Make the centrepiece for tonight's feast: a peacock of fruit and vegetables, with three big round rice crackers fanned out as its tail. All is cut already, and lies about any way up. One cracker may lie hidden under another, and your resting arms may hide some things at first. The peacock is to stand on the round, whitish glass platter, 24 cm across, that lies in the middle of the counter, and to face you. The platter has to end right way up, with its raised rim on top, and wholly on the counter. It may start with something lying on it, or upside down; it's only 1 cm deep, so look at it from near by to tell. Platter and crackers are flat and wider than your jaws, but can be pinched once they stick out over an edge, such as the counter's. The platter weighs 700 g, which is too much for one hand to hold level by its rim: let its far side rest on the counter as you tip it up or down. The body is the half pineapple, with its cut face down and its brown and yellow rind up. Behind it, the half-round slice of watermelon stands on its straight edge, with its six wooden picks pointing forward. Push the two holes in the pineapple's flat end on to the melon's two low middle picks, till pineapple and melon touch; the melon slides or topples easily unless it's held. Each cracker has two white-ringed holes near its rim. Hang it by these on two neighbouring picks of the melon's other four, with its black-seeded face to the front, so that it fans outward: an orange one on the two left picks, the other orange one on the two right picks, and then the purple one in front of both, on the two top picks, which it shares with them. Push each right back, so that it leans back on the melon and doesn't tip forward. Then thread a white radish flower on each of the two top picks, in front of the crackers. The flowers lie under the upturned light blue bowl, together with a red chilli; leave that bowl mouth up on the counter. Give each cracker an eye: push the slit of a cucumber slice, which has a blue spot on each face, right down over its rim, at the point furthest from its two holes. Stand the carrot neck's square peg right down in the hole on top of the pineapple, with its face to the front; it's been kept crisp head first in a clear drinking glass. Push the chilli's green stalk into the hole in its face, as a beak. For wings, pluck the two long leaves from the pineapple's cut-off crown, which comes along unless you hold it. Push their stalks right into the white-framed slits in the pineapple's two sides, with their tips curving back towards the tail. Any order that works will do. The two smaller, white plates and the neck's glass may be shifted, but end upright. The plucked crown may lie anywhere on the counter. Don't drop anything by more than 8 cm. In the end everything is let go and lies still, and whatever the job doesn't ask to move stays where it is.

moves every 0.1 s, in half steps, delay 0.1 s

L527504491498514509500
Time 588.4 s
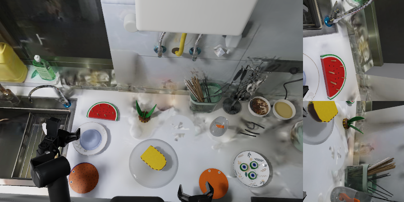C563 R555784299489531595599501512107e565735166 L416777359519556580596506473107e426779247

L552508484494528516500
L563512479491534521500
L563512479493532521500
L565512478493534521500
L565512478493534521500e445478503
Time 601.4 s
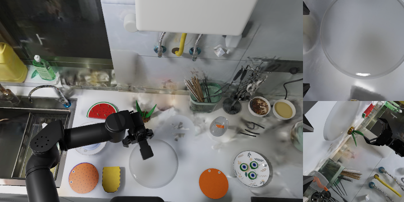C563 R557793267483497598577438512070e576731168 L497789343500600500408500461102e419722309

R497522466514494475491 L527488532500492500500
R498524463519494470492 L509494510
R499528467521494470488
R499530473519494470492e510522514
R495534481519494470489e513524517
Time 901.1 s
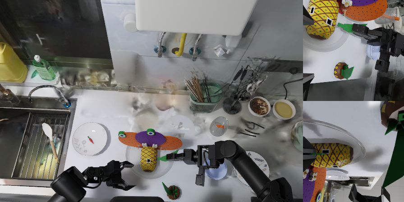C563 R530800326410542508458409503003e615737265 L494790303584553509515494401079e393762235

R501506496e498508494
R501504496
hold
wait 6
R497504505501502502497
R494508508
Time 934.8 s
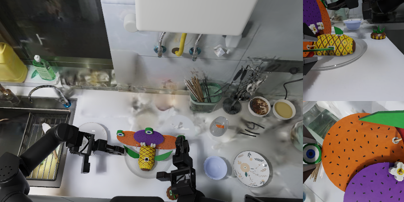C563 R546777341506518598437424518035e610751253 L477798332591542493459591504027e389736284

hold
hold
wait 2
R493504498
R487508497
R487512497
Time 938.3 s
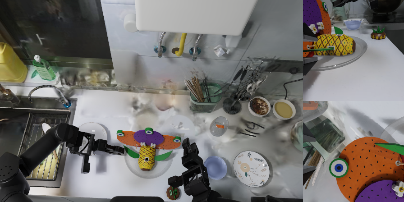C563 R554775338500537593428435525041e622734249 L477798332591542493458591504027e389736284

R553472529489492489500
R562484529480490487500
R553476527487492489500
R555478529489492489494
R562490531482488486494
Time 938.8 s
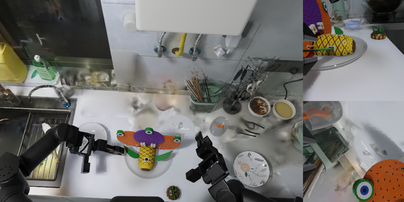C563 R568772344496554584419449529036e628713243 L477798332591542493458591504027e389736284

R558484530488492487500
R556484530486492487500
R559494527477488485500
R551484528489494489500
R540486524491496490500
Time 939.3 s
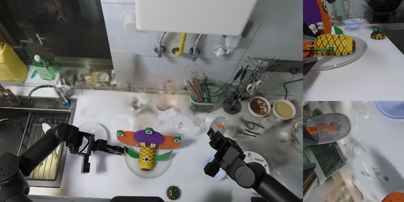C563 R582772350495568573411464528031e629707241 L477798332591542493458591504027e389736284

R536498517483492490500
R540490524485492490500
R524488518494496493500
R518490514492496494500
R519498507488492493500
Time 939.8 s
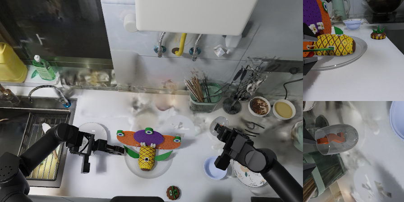C563 R590771353496577563407474526031e628708246 L477798332591542493458591504027e389736284

R521492515490494492500
R517494510490496494500
R509492510495498497500
R512494507487494491500
R512496505478488487500
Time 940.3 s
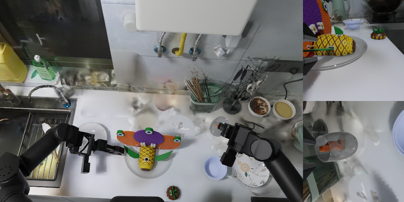C563 R594772355498584554404483523031e627711252 L477798332591542493458591504027e389736284

R508490512487492491500
R507490511485492490500e481520546
R507496504475488486500e472522566
R500496508486492493500
R500494508
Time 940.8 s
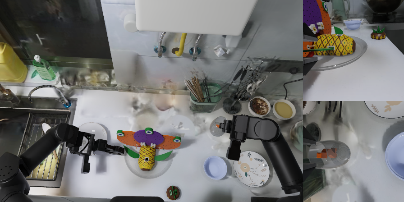C563 R596772355503592538401497516031e622715265 L477798332591542493458591504027e389736284

hold
hold
hold
R498518501
R494534502
R493530498
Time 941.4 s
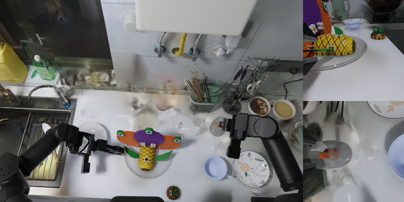C563 R596773357504592538401498516031e621715266 L477798332591542493458591504027e389736284

R496524501
R498524507
R499524504
R501514502
R501512502
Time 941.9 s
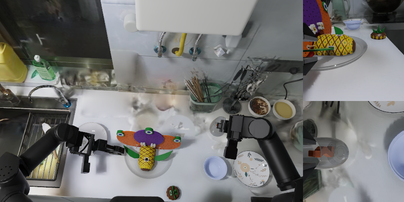C563 R595779358504593538401498515031e621717267 L477798332591542493458591504027e389736284

R499514504
R499516504
R501516504
R501516504
R501510502502500499469
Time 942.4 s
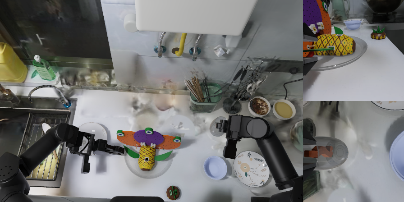C563 R595782359504593538401498515031e620718268 L477798332591542493458591504027e389736284

R500504500502500499468
R499502498500500500480
R499500498500500500489
R499500498500500500489
R499500498500500500489
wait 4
R501474498 L482478488512500491500
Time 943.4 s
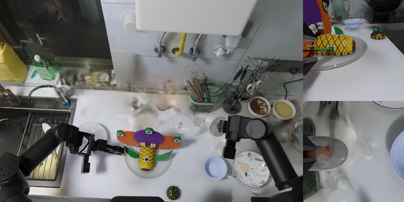C563 R595782359504592539401498515012e620718268 L477798332591542493458591504027e388735283

R501446498 L466456474526500483500
R502426499 L466458472525500485506
R501422496 L479464475518502489506
R500422492 L482468480518502489500
R501446496 L486478487512502491500
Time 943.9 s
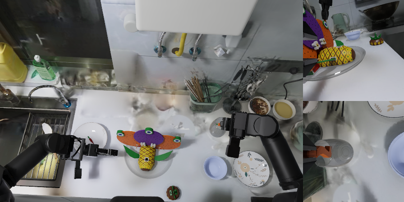C563 R595769356504593537401498515012e621715267 L470789328595531500470593521032e380731274

R494448491501500504490 L488478487512500491500
R483440482498502509490 L489470489518500489500
R483430482498502509490 L483468484518500489500
R491458490 L491480490511502493500
R475478484497502511490 L499480488512502492505
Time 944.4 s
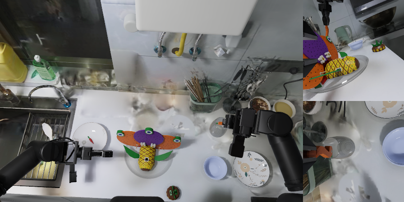C563 R592755353499593536402493516012e622711266 L466782325597522503478591534033e375727267

R450482468492504523490 L504466484519500487505
R452484469491502521490 L501468481517500487500
R454488467491502521490 L511468478517502487500
R446486463490504525490 L520462476521502486500
R456488468491504521490 L520468476518502489500
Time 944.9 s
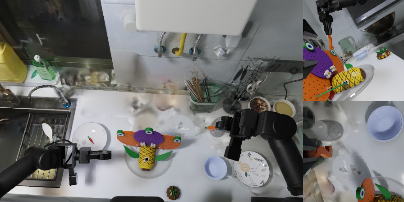C563 R580750345481594530405475520012e624709262 L467774322599511506488586549037e372724262

R454488469490504523490 L525466468519500487500
R444488463487504530490 L533456462524500483500
R464494474493502521490 L526472466515502488500
R469498477493504519490 L528472466513502488500
R459494472488504526490 L535464460521502486500
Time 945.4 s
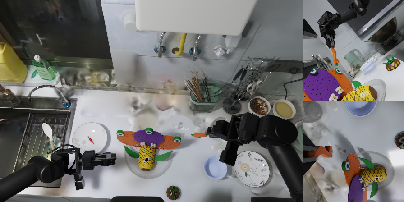C563 R568746337461589523414456526012e626709257 L474764315600497506498576564037e370722257

R468498475491502521490 L529472463516502490500
R469502477490504523490 L513490480505502495500
R460500474487506530490 L502498493
R459504472486506533490
R461504471485504535490
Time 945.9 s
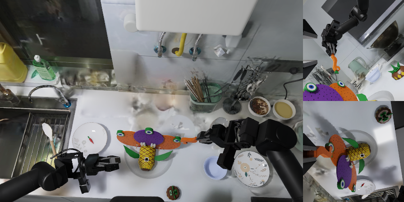C563 R557745331440578517429438534012e627709253 L478760310599491505503570571037e370721256

R462504473485504535490
R460504476484506533490
R458504476484506533490
R459506478485504535490
R456508477485504535490
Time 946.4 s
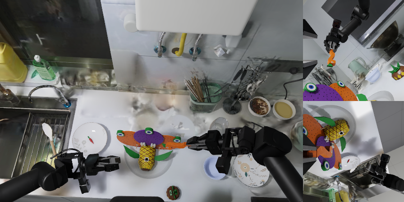C563 R546744325418556511454424546012e628710249 L478760310599491505503570571037e370721256

R454512477485506535490
R447518473485504535490
R442524470485504535490
R438530469484502533490
R440532469486502531490e489548507
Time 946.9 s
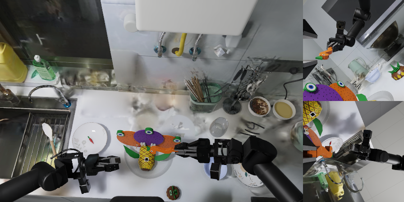C563 R533747320405528511483420557012e627715249 L478760310599491505503570571037e370721256

R456526477489502522490e490540503
R457526479491502519490
R451526478492504523490
R450530474490502523490
R471522483493500512490
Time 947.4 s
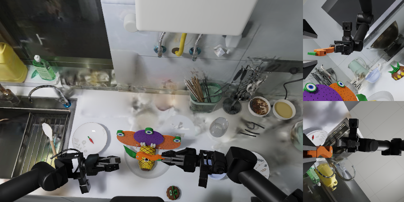C563 R520753314401507512502423564012e624725251 L478760310599491505503570571037e370722256

R476516488494500510490
R475514490495502512490
R474516486495502512490
R481514491496502509490
R486512493496500507490
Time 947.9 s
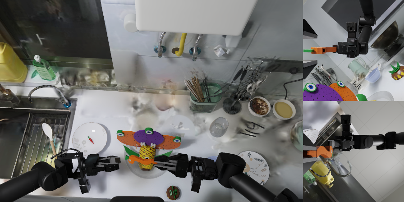C563 R513757311401497513511427567012e622732253 L478760310599491505503570571037e370722256

R488510493497500505490
R488508495497500505490
R490506494
R491506496499500504490
R491506496499502504490
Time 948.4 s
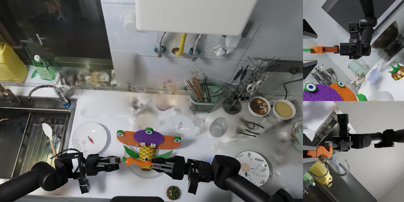C563 R511759309401493513514429569012e620735253 L478760310599491505503570571037e370722256

R491506496
R495504497
hold
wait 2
L523498502
L544498503
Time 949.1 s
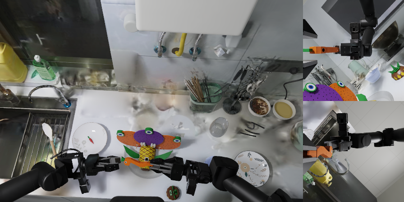C563 R509760309401492514516430569012e619737253 L479760310599491505503571571037e370722257

L546494502
L532494502
L525494501
L523494502
L521494502
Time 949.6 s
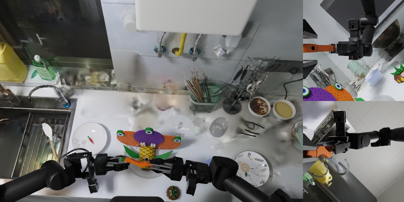C563 R509760309401492514516430569012e619737253 L487760310599491505503571571037e372727260

L517494502
L513494501
L513494501
L513496503
L513496503
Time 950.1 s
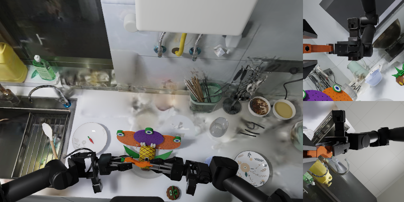C563 R509760309401492514516430569012e619737253 L491759311599491505503571571037e374729262

L509496502
L504496501501500498463
L502496501501500498463
L501500502500500500476
L499500502501498502486
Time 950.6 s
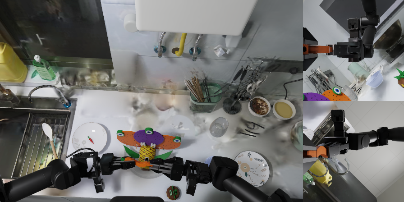C563 R509760309401492514516430569012e619737253 L493758311599490504504570571015e374730263

L499500502500498500486
L498498501500500500486
hold
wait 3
R500500500499500502524
R500500500499500502524
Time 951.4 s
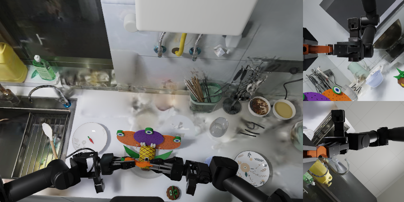C563 R509760309401492514516430569013e619737253 L493759311599490505504571571015e374730263

R500500500500500500519
R500500500500500500506
hold
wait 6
R530506496 L488504501501498502490
R560510492498500499500 L477506500499498504490
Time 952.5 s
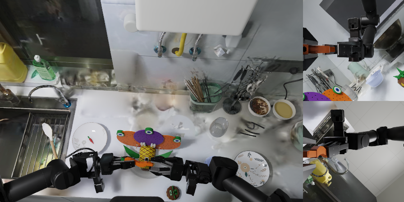C563 R510760308401490514517430569034e619737253 L492759311599490505503570571015e374729262

R574516497497502495500 L473506499498498507490
R545510498 L483504498
R531530506485502490500 L499506504496492516490
R532550512471504485500 L510510508491486529490
R538560517468506480500 L515504508492488531490
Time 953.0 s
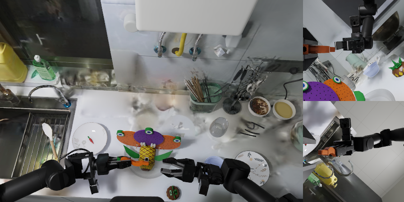C563 R522765308401497515514436575034e622732250 L489761312599502511491573568015e372725260

R533558516470506479500 L517504508494488531490
R529556517470506481500 L517504508494486531490
R529556517468506482500 L519504507492488531490
R529556517470506481500 L519504507492488531490
R531554516470504481500 L521502509494488531490
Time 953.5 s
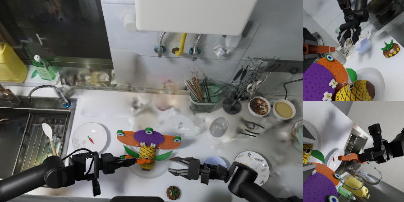C563 R531780313404519519509459591034e624728248 L492764315591534523459571558015e372723262

R529554517468504482500 L521502507492488531490
R532554518470506481500 L521500509491488529490
R532552518470506481500 L521502509493488529490
R532552518470506481500 L523504508494488531490
R528552519470506481500 L522504506492488531490
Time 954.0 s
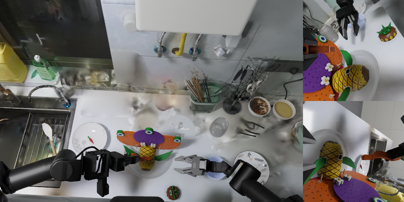C563 R539795317410541514509486599034e624727249 L496767318573562530432558545015e378727273

R528552519470504481500 L522506506491488529490
R516528512483502490500e493514506 L521508509491486529490e560530560
R504504507e497510497 L521508509492486531490e567528563
L523506510491488529490
L521508509490488532490
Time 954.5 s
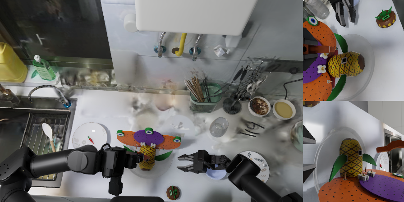C563 R544804320414551509511501599034e623729251 L500769320546582533412538530015e393733289

L519510509490486532490
L521508509492486531490
L521510509490486532490
L521512509490488532490
L514516507495492520490e549466534
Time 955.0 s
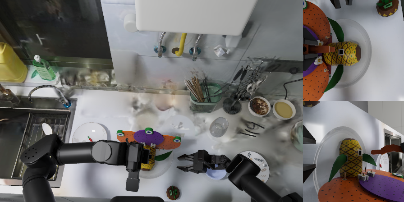C563 R544803320414551509511501599034e623729251 L504771322515595528402511515015e411733302

L509516504498496509490e519460524
L499516504500498508490
L502514501498498507490
L502514501498498507490e509474512
L502514501e508466514
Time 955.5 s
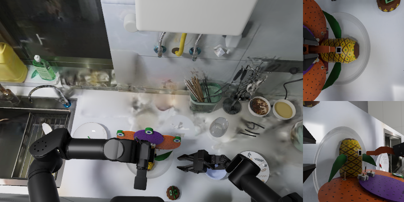C563 R543803320414551509511501599034e623729251 L506775323506596526401503511015e418728307

L499512504502498506490
L501510502
L502506499
Le502482506
Le502482506
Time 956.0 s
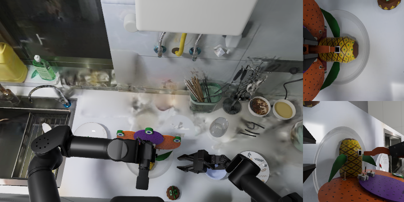C563 R543803320414551509511501599034e623729251 L506777323503597526400501510015e419724309

hold
hold
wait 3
L501508498
L501512496
L501514496502500499490
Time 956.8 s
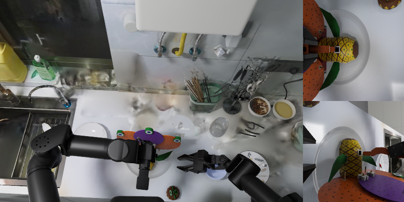C563 R543803320414551509511501599034e623729251 L506778323503596526400500510015e419722309

L501514498e502480506
L499514498e502474508
L496506501
L498508501
L500510500
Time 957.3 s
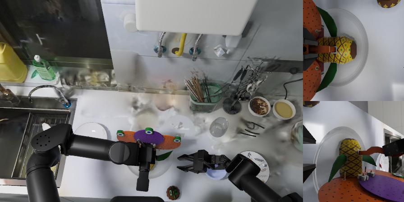C563 R543803320414551509511501599034e623729251 L506780323503596527400501510015e419720310

L500508500e503486503
L500504500e503484503
hold
hold
hold
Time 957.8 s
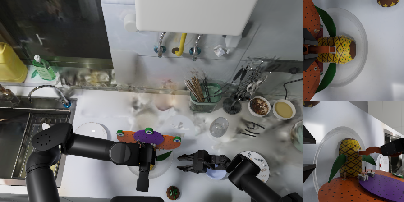C563 R543803320414551509511501599034e623729251 L506782323503596527400500510015e419718310

hold
L499510502
L499518504
L499516504
L499512504
L500512506
L500514506e505494503
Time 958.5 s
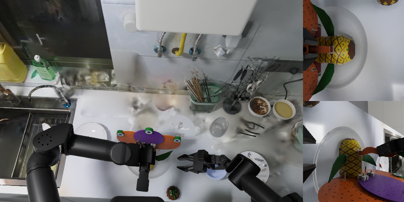C563 R543803320414551509511501599034e623729251 L506784323503596527400501510015e420719310

L499514504e505492503
L499510504
L499512504
L499508504
L499504504
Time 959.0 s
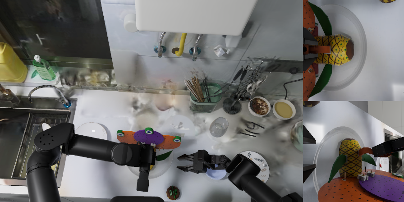C563 R543803320414551509511501599034e623729251 L506787323503596527401501510015e420718311

L499504504
L499504502
L499504502
L499504504
L499504502
L499504502
L499504502
L499504502
L499504502
L499504502
L499504502
L499504502
L499504502501500502521
L499504502501500502521
L499502502500498500516
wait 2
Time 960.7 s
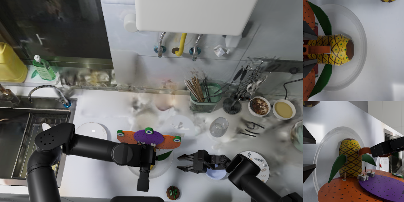C563 R543803320414551509511501599034e623729251 L506787324503596527400500510033e420718311

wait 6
L497456488
L496412476
L480398489499496498500
L459410503497488497500
L447438518495482497500
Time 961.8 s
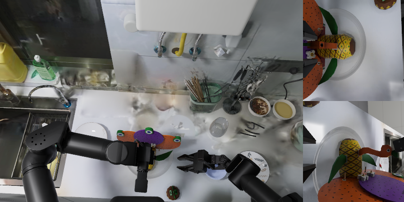C563 R543803320414551509511501599034e623729251 L502772321501597525400500506033e416713310

L443460526495480497500e447462479
L439470527495480497500e446464475
L462480519498488499500
L461490517496488499495
L446490523493482498495
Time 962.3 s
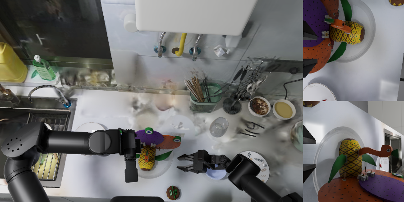C563 R543803320414551509511501599034e623729251 L489764326500598521400502491033e404706305

L434486530493478498500
L460490519498488499500e472480481
L460496519498486499500e474480480
L442500524494482500500
L432500531493478498500
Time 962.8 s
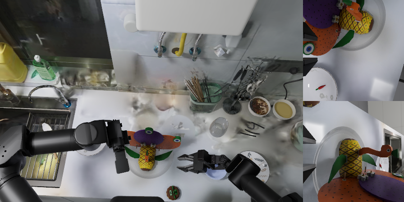C563 R543803320414551509511501599034e623729251 L476762332499599516403503476029e395704299

L460500519495486497500
L459502517496486499500
L446504523493482498500
L433506528493478498500
L459504517496486499500
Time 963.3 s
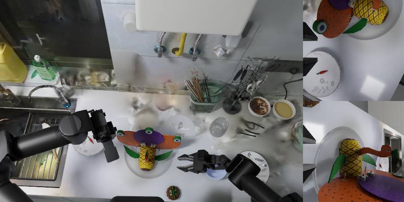C563 R543803320414551509511501599034e623729251 L462763338498599511408503460029e388704292

L468522513496488499500
L461542517493486498500
L449554520493484498500
L468534511496490499500
L475538507496492499500
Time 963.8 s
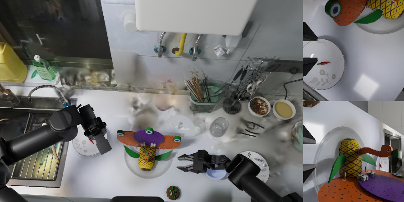C563 R543803320414551509511501599034e623729251 L452770343499600507414502449029e384707289

L472554512496492499500
L464568512494490502500
L476544504496494501500
L480544503496494499500
L476556511498492499500
